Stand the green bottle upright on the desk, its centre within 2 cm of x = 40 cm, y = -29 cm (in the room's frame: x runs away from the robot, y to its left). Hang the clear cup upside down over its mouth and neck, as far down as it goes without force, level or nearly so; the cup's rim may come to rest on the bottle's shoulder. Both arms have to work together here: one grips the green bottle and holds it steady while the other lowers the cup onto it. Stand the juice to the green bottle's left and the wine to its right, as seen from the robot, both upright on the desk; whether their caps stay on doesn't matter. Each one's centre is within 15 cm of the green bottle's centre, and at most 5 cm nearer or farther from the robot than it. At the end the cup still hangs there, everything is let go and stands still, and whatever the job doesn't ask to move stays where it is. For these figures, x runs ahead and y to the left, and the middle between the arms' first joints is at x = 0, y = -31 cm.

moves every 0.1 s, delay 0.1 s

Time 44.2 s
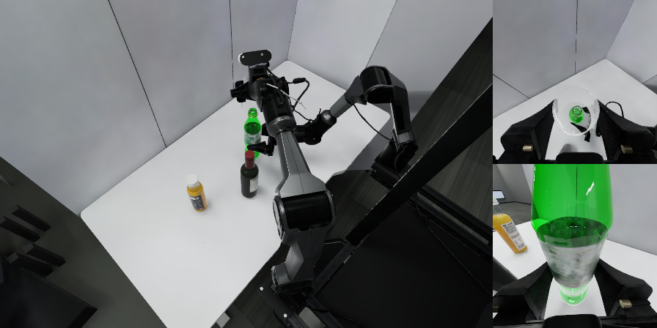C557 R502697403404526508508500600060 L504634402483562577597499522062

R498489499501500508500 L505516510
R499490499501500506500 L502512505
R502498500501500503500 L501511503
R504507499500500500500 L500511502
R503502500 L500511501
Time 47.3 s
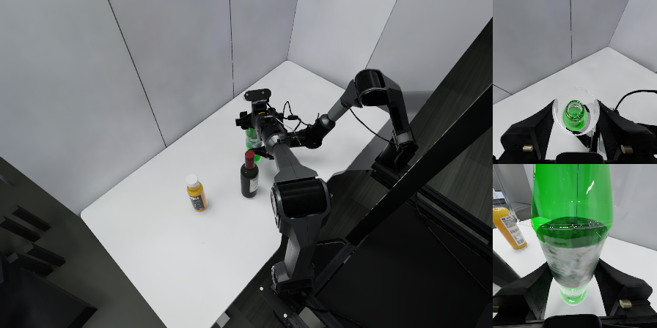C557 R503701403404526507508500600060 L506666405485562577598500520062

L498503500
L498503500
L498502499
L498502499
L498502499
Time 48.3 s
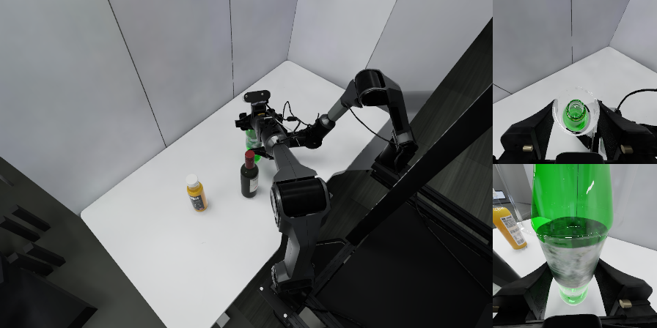C557 R503701403404526507508500600060 L506667405484562577598500520062

L500499500500500500526
L501499499500500501515
hold
R500500500500500500530
R500500500500500500530 L500498499
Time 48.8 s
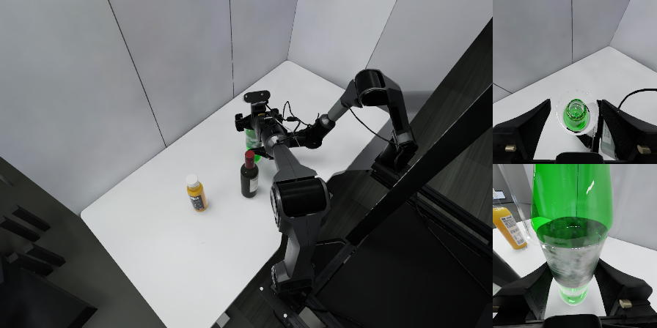C557 R503701403404526507508500600071 L505667405484562577598500521088

R500501500500499500518 L500498499
R501505500 L500498499
R501505500 L500498499
R501505499 L500497500
R501504499 L500497500
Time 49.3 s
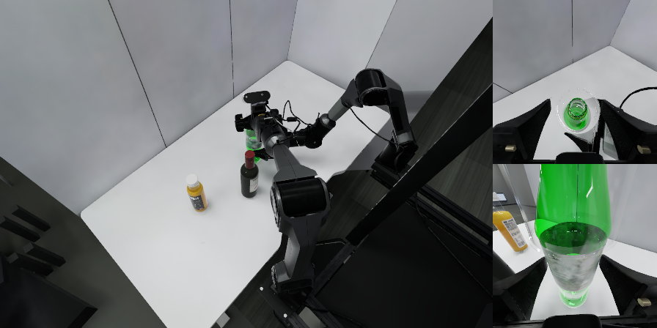C557 R503700402403525507507500600089 L505667404484562576598500521088

R501504499 L500497500
R501504500 L500497500
R501504500 L500498500
R501504500
R501503500
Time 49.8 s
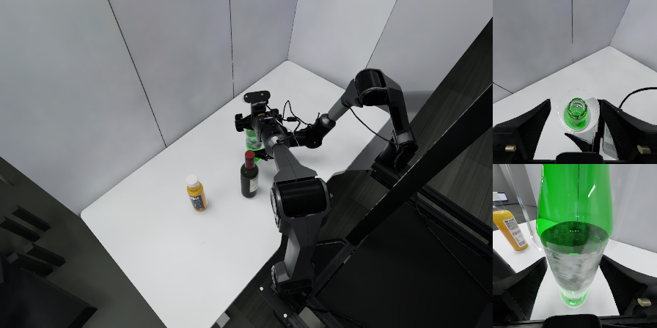C557 R503700402403525507507499600089 L505667404484562577598500521088

R500502500
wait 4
R507497499 L501494494
R515494499 L502489488
R527488498500500500511 L504481479500500500511
R534479497500501501511 L505477472499501500511
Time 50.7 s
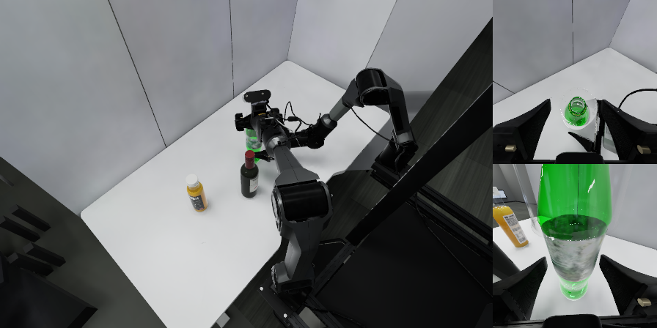C557 R508701402404528507507500600094 L506663401483561577598500521093

R537476489500499501506 L498480467500498499506
R538476482500498499500 L491484464501496500500
R532482467500495497500 L480492464502492500500
R526489456500492494500 L471496464502489500500
R513495447500489492500 L461500461503485500500
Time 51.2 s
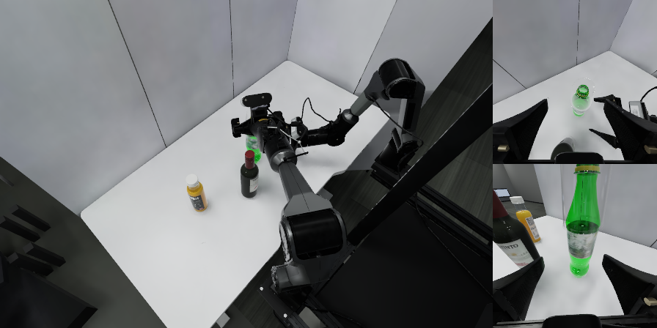C557 R522693393405530501501500600099 L502655387478559577596500527098

R503498443501486492500 L454501458505483501500
R494498447501486493500 L449503454507481502500
R487494452501487496500 L447505451507480503500
R487492463501490498500 L452510452507481503500
R489493471501492499500 L458514454506483503500
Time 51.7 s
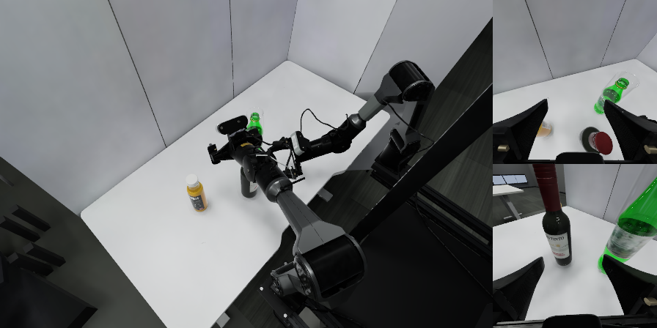C557 R521693373409539485484500599099 L481657366456553572585500552098

R494497483501495499500 L467525455505486502500
R497499490500497499500 L472533455504487502500
R498500495 L480542459503489502500
R499499496 L486547463502490502500
R498499496 L491544469501492502500
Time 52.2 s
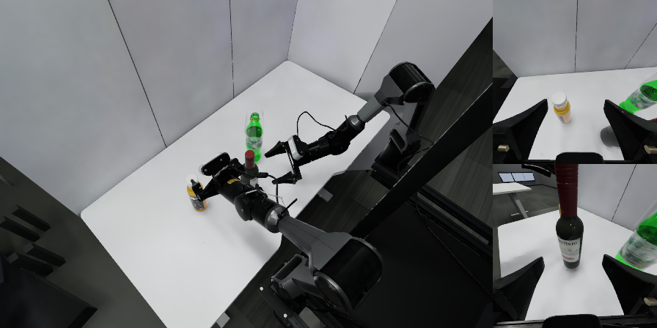C557 R520693369410540481480500598099 L471671347442549565574499567098

R498498497 L494542473500492501500
R499499497 L496533480500494500500
R500499498 L497525485500495500500
L497514492500497500500
L498508496
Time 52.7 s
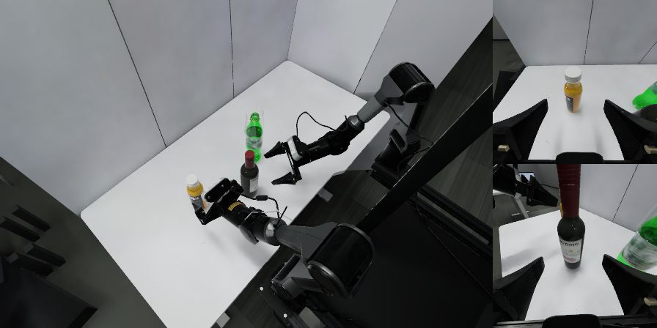C557 R519692369410540481479500598099 L471683339437549561569499572098

L498505498
L498505498
L499506498
L499506498
L499504498
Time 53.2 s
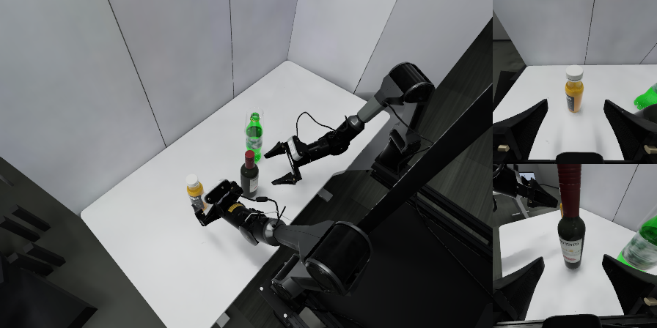C557 R519693369411540481479500598099 L470683339437548561569499572098

L499502499
hold
hold
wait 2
R492499498 L495503504
R485499496 L491507509
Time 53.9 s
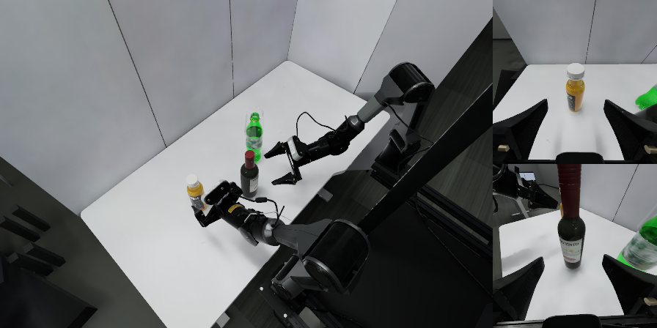C557 R519692368410540481479500598099 L470685339437549560568499573098

R473503493 L482512517
R466509492 L475513525
R464515492 L471515529
R464520493 L469516530
R473518495500501498490 L475513525502500502490
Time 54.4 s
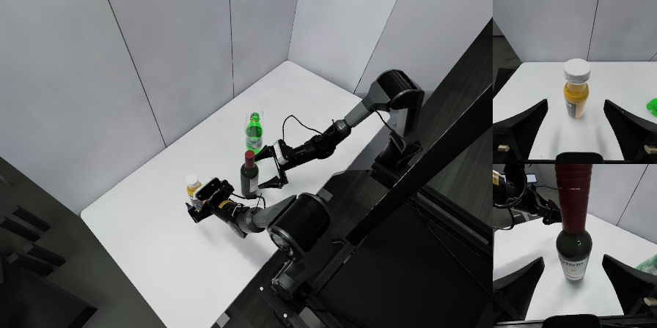C557 R507694365410539480478500598099 L462693346437551559568499573098

R480515497500501499490 L481509520502500502490
R489510500500501499481 L489503512501500502481
R495506501501501499481 L493499508501500502481
R498504501501501499481 L496496505501500501481
R499503502500501500481 L498495505501500501481
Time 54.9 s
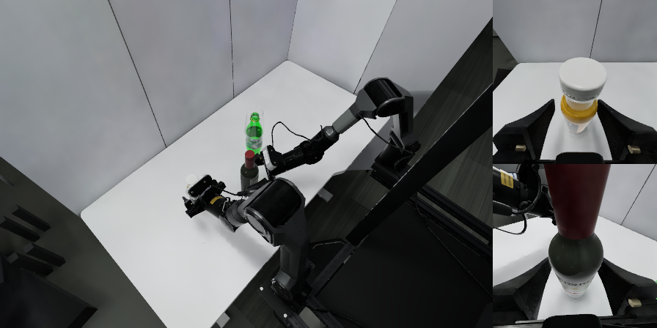C557 R500698363411540480479500598068 L456698350436550559568500574067

R500503501500500500481 L498495504501500501481
R500503501500500500481 L499496504501500501481
R500502501500500500490 L498497503501500501481
R500503501500500500490 L498497502501500501481
R500503501500500500490 L499497502501500500490
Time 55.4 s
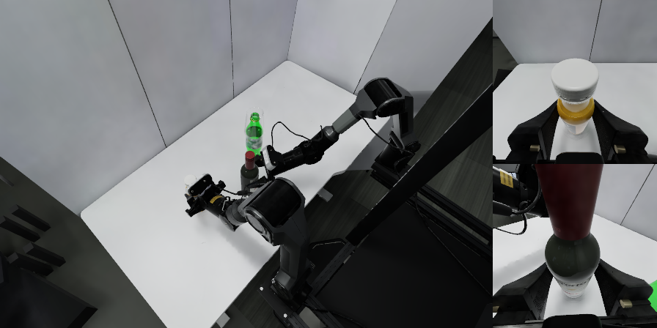C557 R500698364410540481479500598061 L456697351436550559568500574052

R500502501 L499497502501500500490
R500502501 L499497502501500500490
R501502500 L499497501
R501502500 L500498501
R501502500 L500498501
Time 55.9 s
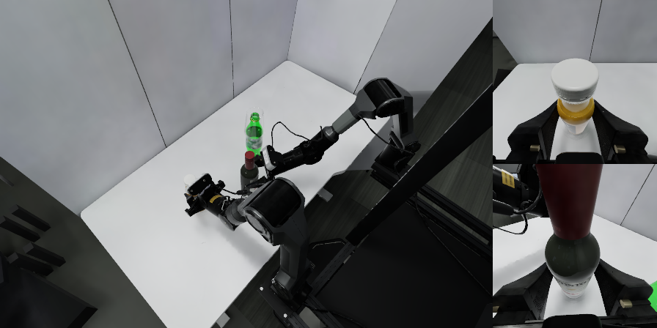C557 R500698363410540481479500598061 L456697351436550559568500574052

R501502500 L500498501
R501502500 L500498501
L500498501
L500498501
L500498500
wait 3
R496483499499500504490 L496489503503500503490
R490464498498500510490 L493479507505500506490
R490457498498500510490 L493472506505500506490
R490449499498500510490 L493467505504500506490
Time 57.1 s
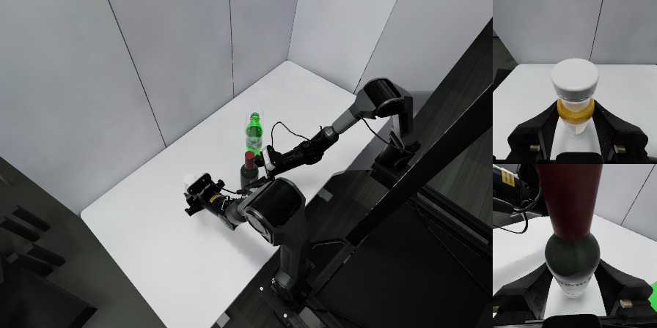C557 R500698363410540480479500598061 L455694352435548560567499574052

R498447501498500510490 L501468508503503504490
R505444502498500510490 L508472512501505502490
R517446512498501512490 L523478524500510501490
R526448522498501514490 L535482536500514502490
R532452536497501515490 L546487546500518502490
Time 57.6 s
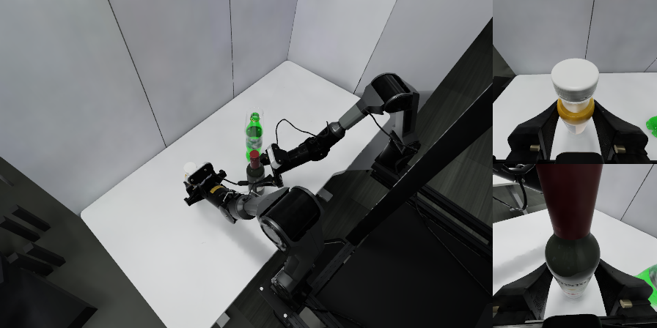C557 R509698366414546481478499597061 L461685359440545566574498568052

R534455546497502516490 L552490551500520502490
R531458550497502516490 L551494549501519502490
R528460550498502516490 L549498546501518502490
R521460551498502516490 L539506537500514502490
R515461553499502515490 L531511531500511502490
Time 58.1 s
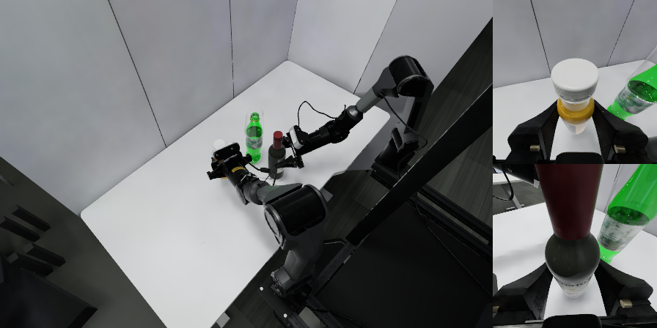C557 R527698388412545483481500598061 L482684379460545580589498545052

R504460556500503515490 L516514519501506502490
R496460558501503514490 L506516511501503502490
R484458556501503514490 L500512506
R473456555501502514490 L499509503
R467457546501501514490 L499508501
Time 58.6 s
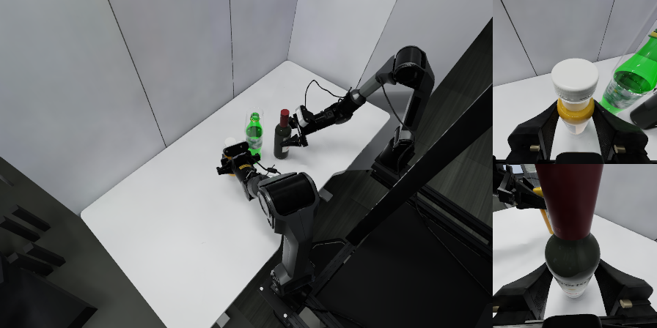C557 R530697409411545488486500599061 L486690383465545582592499540052

R466459537501501513490 L500508499499500501490
R473469523502501513490 L502514495496500500490
R479476513502500512490 L503520491494500499490
R484477506502499512490 L503518492494500499490
R485475505502500513490 L502513494496500499490
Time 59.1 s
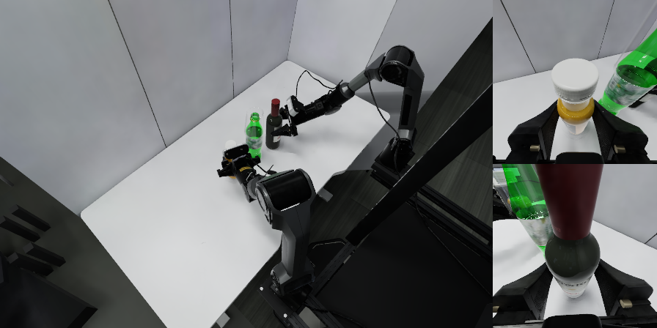C557 R523698420410542488488501599061 L487695382465548581591499540052

R489478504501501510490 L501506497
R491481504501501508490 L500504498
R496492503500501504490 L500504498
R499502502499501500490 L500503498
R499501502 L500503498
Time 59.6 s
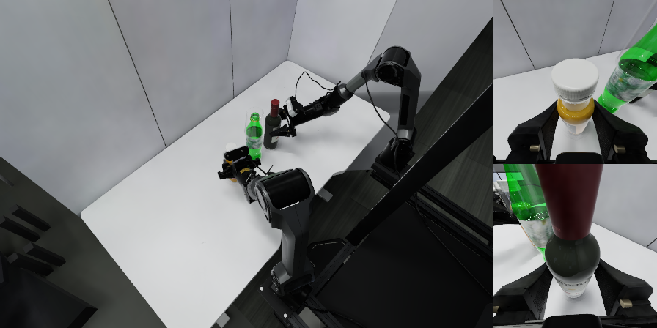C557 R522698420409540488487500599061 L487696382466549580591499540052

R499500502
R499500502
R499500502
R499500502
R499500502
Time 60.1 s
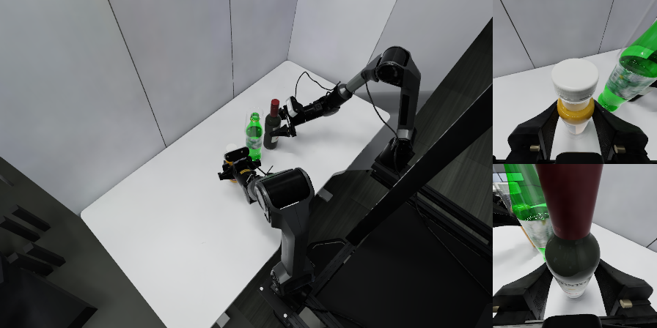C557 R522698420409540488487500599061 L487697381466550580592499540052

R499500502
R499500502
R499500502
R499500502
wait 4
R500500501500501500528 L500499500500500500528
R501500501500501500528 L500499500500500500528
R501498500501500501519 L500500499499500500518
R500493499 L501504497
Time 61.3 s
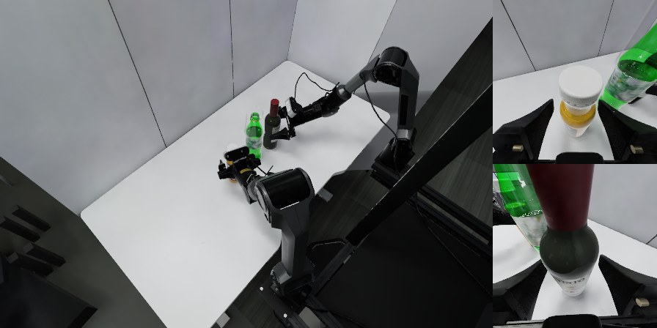C557 R522700421410541490489501599088 L487695382465547581592499540079

R507490499 L504501491
R513487500 L506497486
R526481501501499502512 L511490474497500499520
R535476501501498502512 L515486464497500499520
R539474500500498502506 L517484460497500499509
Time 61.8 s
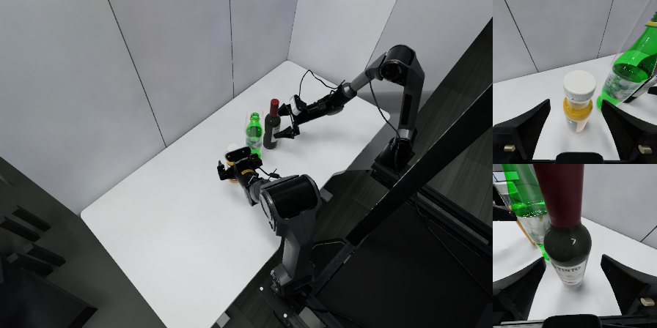C557 R527697422409541491490501600096 L489691378464547581591499541094

R538474500 L517485462497501499500
R530479499 L514491470497501499500
R523484498 L511497477496501498500
R513489496 L507503486496501498500
R506493496 L505506491496501498500
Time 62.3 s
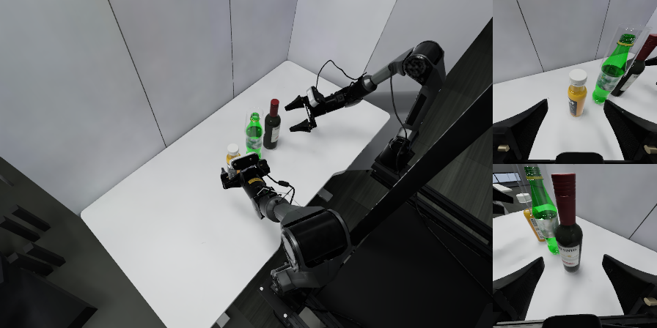C557 R540689424409541490490501599099 L493682366464546581591500541098

R502494496 L504508495497501499500
R501495496 L504508496497500499500
R501495496 L504508496497500499500
R501495497 L503507496
R501496497 L503506497
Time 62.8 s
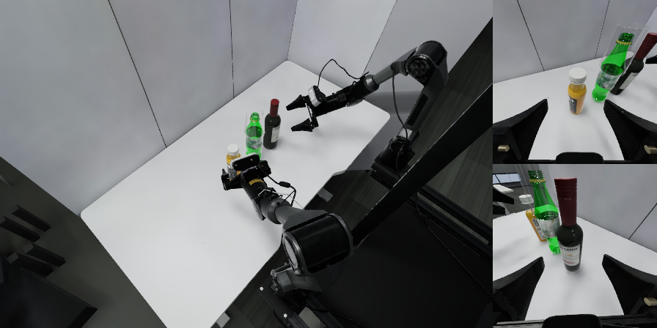C557 R541688423409540490489501599099 L494683365464547580591500541098

R501498498 L502505498
L501503499
hold
hold
hold
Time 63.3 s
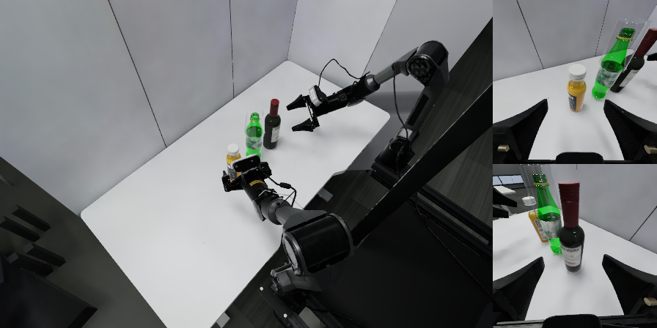C557 R541688423409539489488501599099 L494684365465549580591500540098

hold
hold
hold
hold
hold
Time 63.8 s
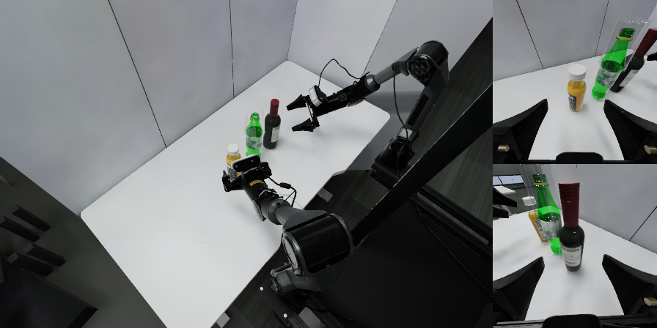C557 R541688423409539489488501599099 L494684365465549580591500540098

hold
hold
hold
hold
hold
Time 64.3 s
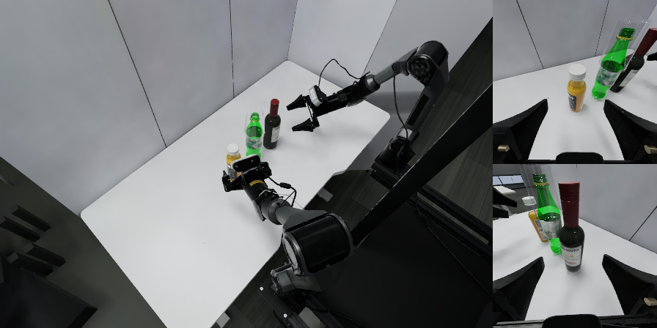C557 R541688423409539489488501599099 L494684365465549580591500540098

done
